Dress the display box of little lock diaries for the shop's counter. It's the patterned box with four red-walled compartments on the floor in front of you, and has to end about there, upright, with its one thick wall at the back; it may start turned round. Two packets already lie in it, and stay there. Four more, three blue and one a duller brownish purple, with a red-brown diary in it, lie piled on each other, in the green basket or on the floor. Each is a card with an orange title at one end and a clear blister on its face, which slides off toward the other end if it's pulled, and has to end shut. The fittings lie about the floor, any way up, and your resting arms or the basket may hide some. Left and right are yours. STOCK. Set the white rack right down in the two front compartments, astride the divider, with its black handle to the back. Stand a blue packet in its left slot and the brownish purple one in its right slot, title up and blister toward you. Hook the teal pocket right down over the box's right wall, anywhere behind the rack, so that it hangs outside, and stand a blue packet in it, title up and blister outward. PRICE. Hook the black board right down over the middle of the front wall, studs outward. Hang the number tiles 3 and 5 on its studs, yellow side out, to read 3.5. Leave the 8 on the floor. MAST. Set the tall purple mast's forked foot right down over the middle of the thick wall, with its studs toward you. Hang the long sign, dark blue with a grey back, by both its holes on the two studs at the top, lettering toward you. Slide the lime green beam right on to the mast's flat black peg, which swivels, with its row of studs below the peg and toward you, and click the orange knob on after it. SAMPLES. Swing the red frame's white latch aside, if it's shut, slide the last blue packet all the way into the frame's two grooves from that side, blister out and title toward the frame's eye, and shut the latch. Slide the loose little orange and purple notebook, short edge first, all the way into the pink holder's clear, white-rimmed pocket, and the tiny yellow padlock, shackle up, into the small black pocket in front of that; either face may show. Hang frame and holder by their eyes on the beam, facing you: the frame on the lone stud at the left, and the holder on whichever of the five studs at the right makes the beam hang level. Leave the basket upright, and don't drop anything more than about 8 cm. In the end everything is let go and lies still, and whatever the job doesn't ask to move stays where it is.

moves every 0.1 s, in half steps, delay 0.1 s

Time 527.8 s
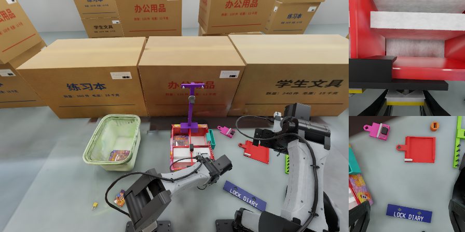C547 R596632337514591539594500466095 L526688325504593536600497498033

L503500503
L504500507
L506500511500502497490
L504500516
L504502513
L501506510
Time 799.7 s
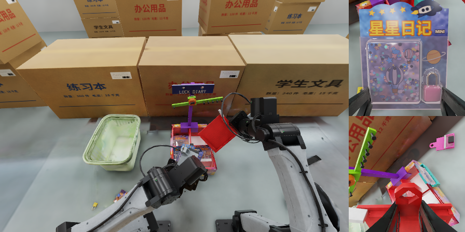C547 R562620354484569570570558458025 L506642321527574562586510450079

L517366596562528517490
L520364596564524515490
L520364593565524517490
L521362592565522517490
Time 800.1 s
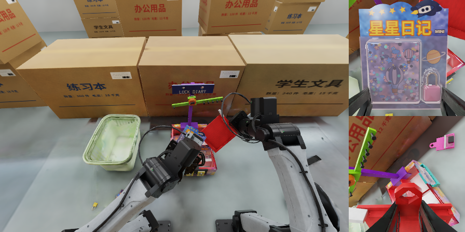C547 R562620354484569570570558458025 L507629335527562574577533445079

L520374582559518517490
L520386574554516517490
L518404552544514510490
L513416538535510504490
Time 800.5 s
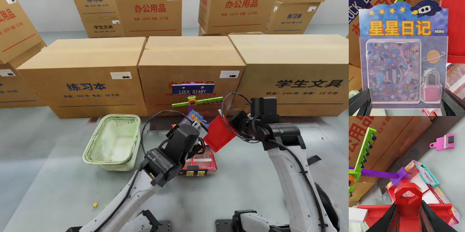C547 R562620354484569570570558458025 L509619346525552582565553446079

L511424523530506496490
L511428514524504490490
L510434510521504487490
L508438508520502486490
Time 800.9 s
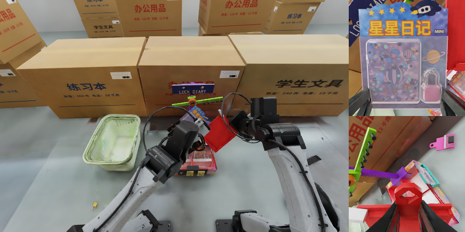C547 R562620354484569570570558458025 L509617348525549583561559447079

L508440508518502484490
L507442507518500484490
L507448504514500486490
L506462503511500489490
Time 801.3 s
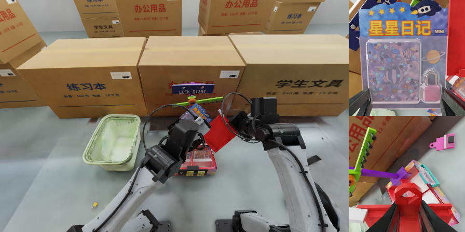C547 R562620354484569570570558458025 L510613349527544586563559450079

L503478500507500493490
L501492499
hold
L499502496
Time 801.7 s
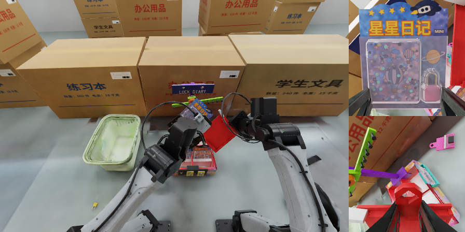C547 R562620354484569570570558458025 L511609349528540587565559452079

L497502497
L497504497
L499504499
L499506499
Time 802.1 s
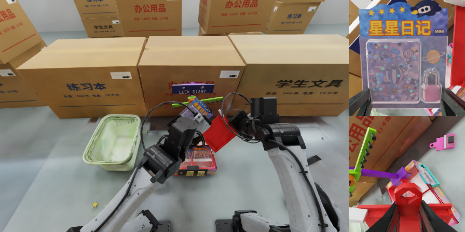C547 R562620354484569570570558458025 L510609349528540587565559452079

L499508501
L499506501
L500508500
L500506500
L500506500
L500508500
L500506500
L500506500
L500504500
hold
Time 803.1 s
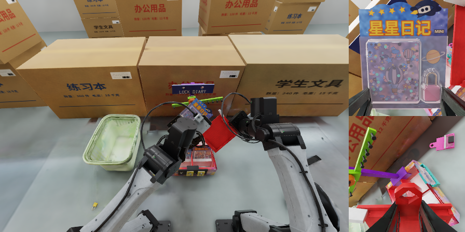C547 R562620354484569570570558458025 L510609349528540587565559452079

hold
L508506506500504503490
L518510513501508504490
L525516517501510507490
L533520521503514508490
L534520523504514510490
L531516523504512510490
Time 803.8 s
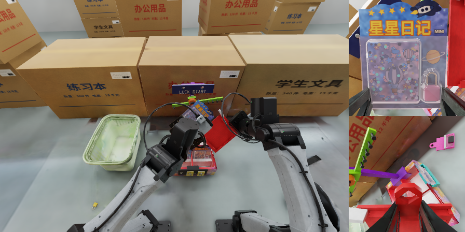C547 R562620354484569570570558458025 L513614351530542586561561449079

L524506518504510507490
L521500518506508506490
L518500516504508504490
L518500518504506504490
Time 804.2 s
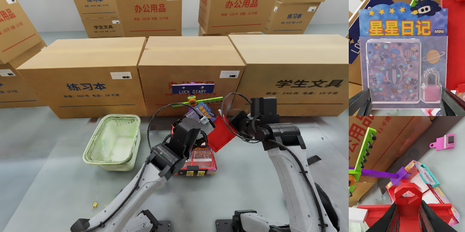C547 R562620354484569570570558458025 L515615352531543585557563447078

L518502518504506504490
L517504520504506504490
L517502520503506503490
L514500517503506503490
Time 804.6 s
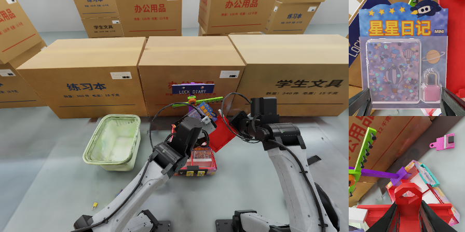C547 R562620354484569570570558458025 L517616354531544585555564447078

L513500513
L510494510
L508492508
L508492508
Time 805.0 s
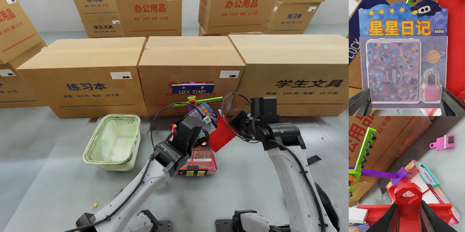C547 R562620354484569570570558458025 L517617355531544584554564446078

L508492508
L507494507
L506494506
L503494503
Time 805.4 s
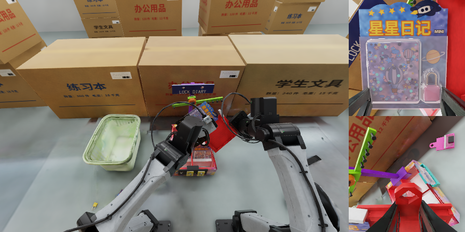C547 R562620354484569570570558458025 L518617356532544584553565446078

L501494501
L500494500
L500496500
L500496500
L500496500
L500496500
L500496500
L500496500
hold
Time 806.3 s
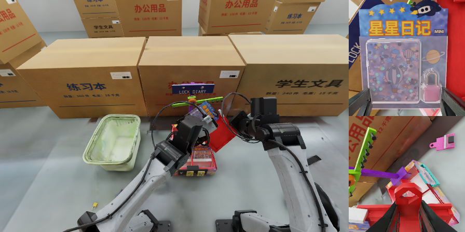C547 R562620354484569570570558458025 L519616356533543584553565446078

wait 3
L503502500
L506504500
L508506500501498499490
L508508500
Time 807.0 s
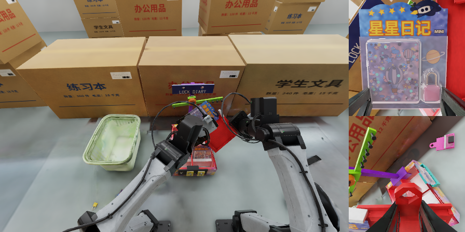C547 R562620354484569570570558458025 L519617356533543584553565446078

L507510499
L510514496500496497490
L511520494
L511524494496496499490
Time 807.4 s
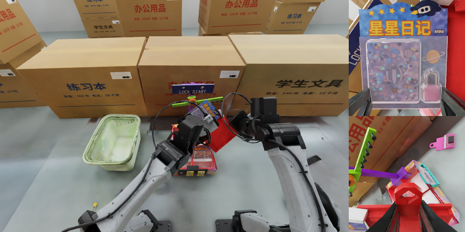C547 R562620354484569570570558458025 L520615356533540585555565448078

L513530496496496499490
L514530494494496497490
L513528496496498499490
L510524496
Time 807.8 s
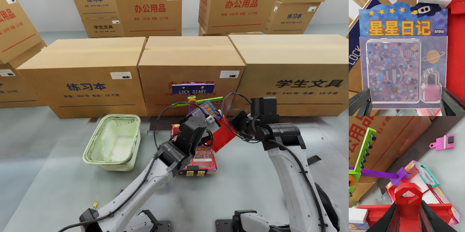C547 R562620354485569570570558458025 L521616355532541585556564448078

L506520497
L506520497
L506520497
L506518497
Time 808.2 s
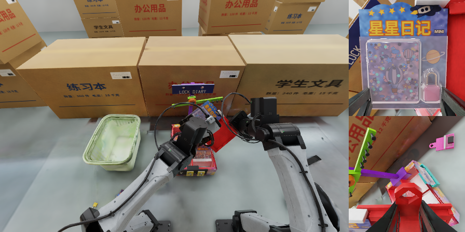C547 R562620354485569570570558458025 L522617356532541585557564448078

L506516497
L501510499
L501508499
L501508499
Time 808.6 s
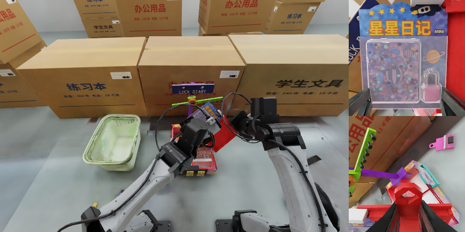C547 R562620354485570570570558458025 L522618355532541585557564448078

L499506499
L499506499
L499506499
L499504499
L499504499
L499504499
L499504499
L499504499
L499504499
L499504499
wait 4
L500502500499498499490
L500502500500496497490
L501504499499496496490
L501504499500494494490
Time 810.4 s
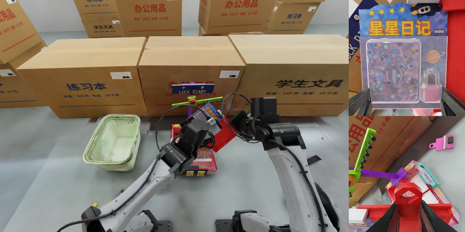C547 R562620354485570570570558458025 L523619355532542585557563447078

L501502499500494494490
L500500500500494494490
L500498500503494494490
L500498500503494494490
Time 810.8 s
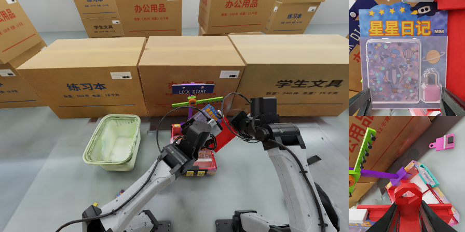C547 R562620354485570570570558458025 L523620354532542585559562447078

L501500499503494494490
L501500499501496493490
L500498500500496494490
L499496501
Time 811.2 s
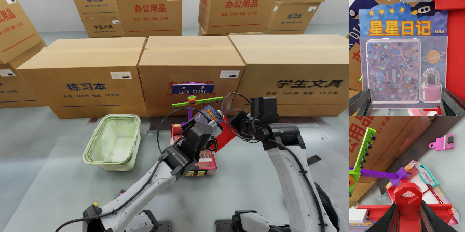C547 R562620354485570570570558458025 L524621353531542585560561448078

L499496501
L499496501
L499496501
L499496501
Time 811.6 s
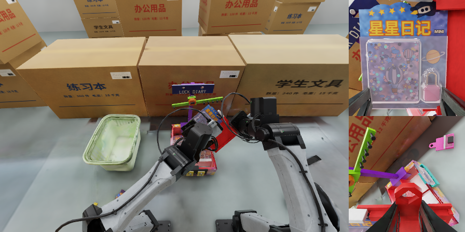C547 R562620354485570570570558458025 L524621353531542585561560448078

L500496503
L500496503
L500496503
L500496503
L500496503
L500496503
L500496503
L500496503
L500496503
L500496503
L500496503
L500496503
L501496501
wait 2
L503500497
L507504496503500497490
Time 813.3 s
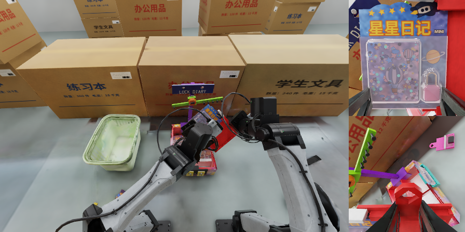C547 R562620354484569570569558458025 L523621354531541586562560449078

L511508491
L514512489500500494490
L514514489
L516516487499502493490
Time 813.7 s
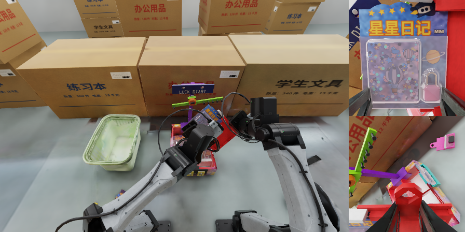C547 R562620354484569570569559458025 L524621353529540587563560451078

L518518487
L518518487
L518518487
L518518487
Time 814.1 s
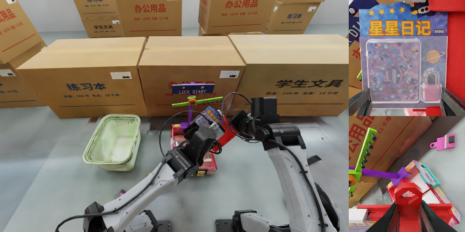C547 R562620354484569570569559458025 L525622352529540587564560451078

L518518487
L520518489497506497490
L518518487497506497490
L520520486497506497490
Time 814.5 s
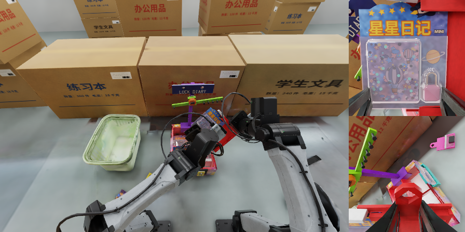C547 R562620354484569570569559458025 L527624351529540587564559451078

L520520486497506497490
L516514490497506497490
L510510493
L507510493
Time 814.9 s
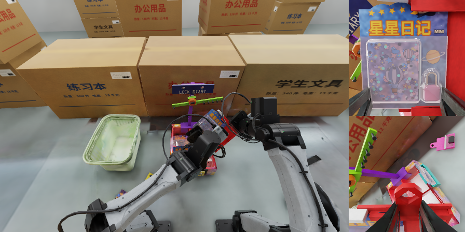C547 R562620354484569570570558458025 L528625350530540586563559450078

L507510493
L507510493
L507508493
L506506494
L503504494
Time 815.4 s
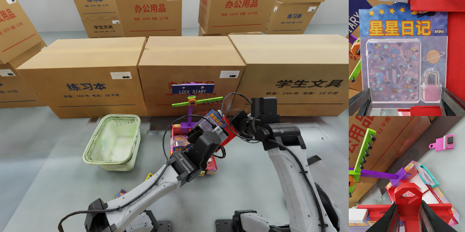C547 R562620354485570570570558458025 L529626350531540586564559450078

L501504496
L501504496
R496498501 L499502496
R496498501
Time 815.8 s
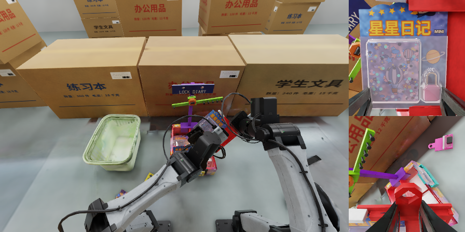C547 R562620354485570570570557457025 L529626350532540586564558449078

R496498501
R497498503
R497498503
R497498503
R497498503
R497498503
R497498503
R497498503
R500498503
R500498503
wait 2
L510506496
L517512491
L525522483499504499490
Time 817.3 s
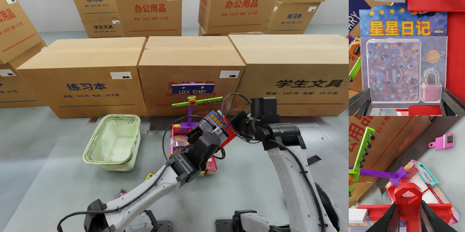C547 R562620354484570570570558458025 L529626349532541586563558449078

L532528479496506499490
R500496503 L532524479493508496514
R501496504 L530516482492508492508
R501496504 L530516484492506492506
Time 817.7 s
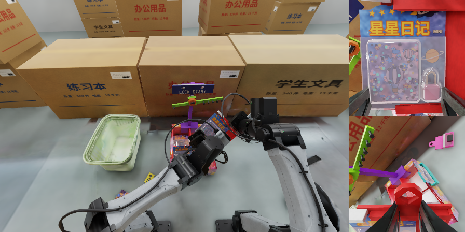C547 R561620354483569570569559459025 L533629345536543583562556445088

R506502500 L521512493496500493500
R507504499 L521514496
R508504497 L524516496
R506504497 L525520497
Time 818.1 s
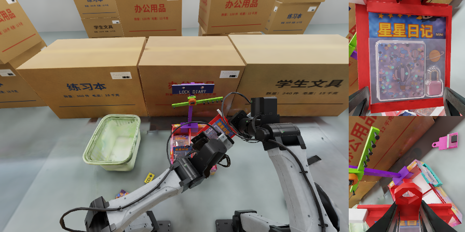C547 R561619355482568571569560460025 L536632343540544580562552441087

R506504497 L524516499501494499500
R504504499 L514510503503494500500
L511510503
L499506504500494503500
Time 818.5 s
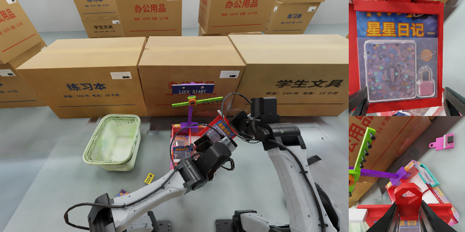C547 R562620354485570570570558458025 L538633342539545580562552441087

L490504504500492506500
L492494492501494504500
L493482479501494504500
L497468472503496500500
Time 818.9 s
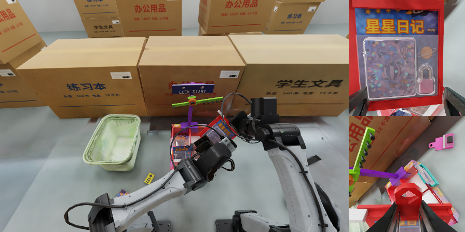C547 R562620354485570570570557458025 L538634341537546581561553441087

R500496503 L500456469504496496500
R497496503 L500456477504496493500
L494456492506494492500
L489460503507490493500
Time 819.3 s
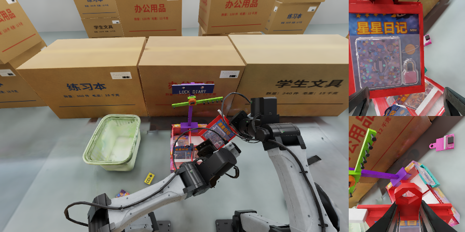C547 R562620354485569571569558458025 L539633335540548578559552438087

L490462507507490493500
L493462507508490494500
L493462507510492493500
L494464508510492493500
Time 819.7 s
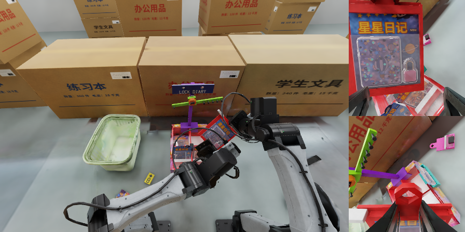C547 R562620354484569571569558458025 L539633335540548578559552438087

L493464510510492493500
L494466508508492494500
L497472506507494493500
L499484504504496496500
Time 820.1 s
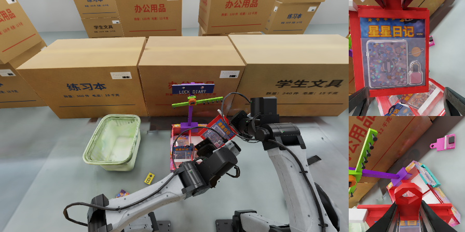C547 R562620354484569571569558458025 L538629336538545581562553442087

L500496503
hold
hold
hold
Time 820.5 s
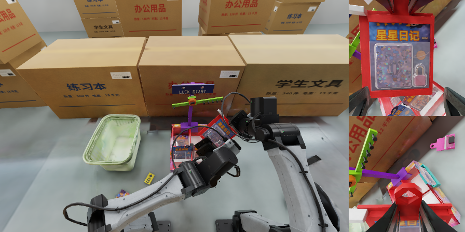C547 R562620354484569571569558458025 L538628336537544582563553443087

hold
hold
L501504499
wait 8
L500482517494510489475
L499458535490520476475
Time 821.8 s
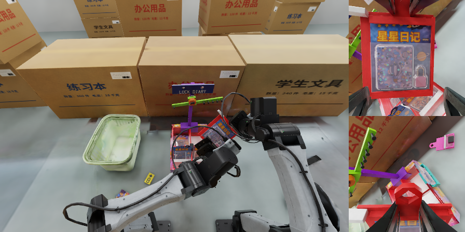C547 R562620354484569570569558458025 L538628336539544581563552442076

L503434537489530466460
L511414525491540460471
L528408497496552465460
L535412484499558467472
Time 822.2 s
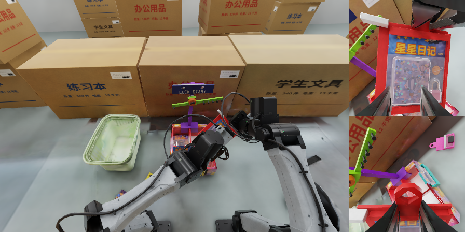C547 R562620354484569570569558458025 L537620344553541574564536433022

L538414490503560475478
L538414499506562480492
L542426520511556489500
L547452532511550497500
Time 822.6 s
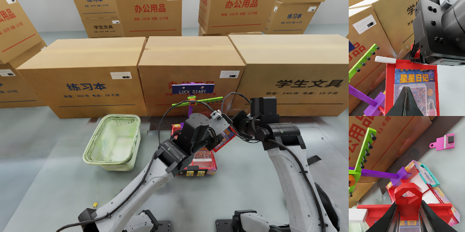C547 R562620354484569570569558458025 L541605347574531560552530420000

L544480532510542504500
L537494528510536504500
L528496523508532503500
L523494517508526503500
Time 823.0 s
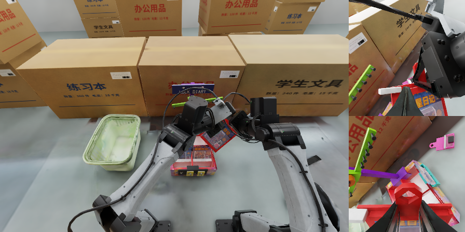C547 R562620354484569570569558458025 L547603353582531548539532414000

L518492516510522501500
L516494513507520501500
L510498513507516501500
L510498516507514501500
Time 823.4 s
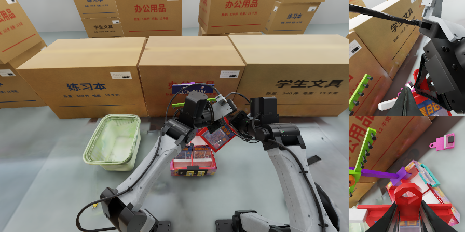C547 R562620354484569570570558458025 L550602356586529543532535412000

L510500516504512501500
L509498517504512501500
L506500514504510501500
L501504510504508501500
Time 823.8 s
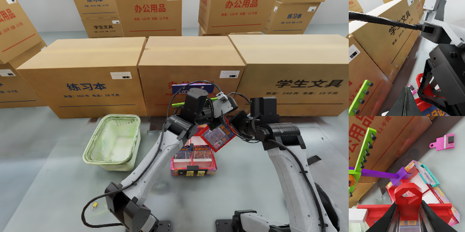C547 R562620354484569570570558458025 L551601358587529540529536411000

L500506506503506503500
L500504506
L499504507
L499506507
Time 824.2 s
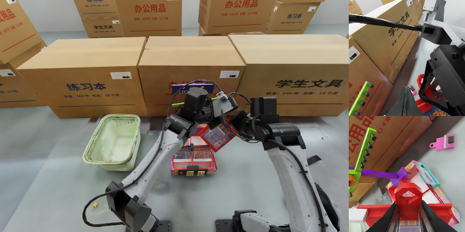C547 R562620354484569570570558458025 L552601358588528539528537411000

L499508504
L500508503
L500504500
hold
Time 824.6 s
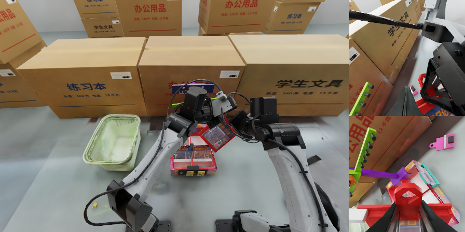C547 R562620354484569570570558458025 L552601359588529538526537411000

hold
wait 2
L500504511501500499500
L501510524503502497500
L496522527
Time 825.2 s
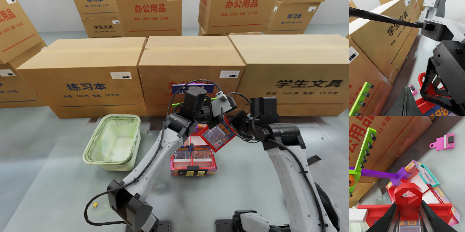C547 R562620354484569570570558458025 L551602360588529538526537411000

L493528524501502499500
L487522513
L483512506
L476508504
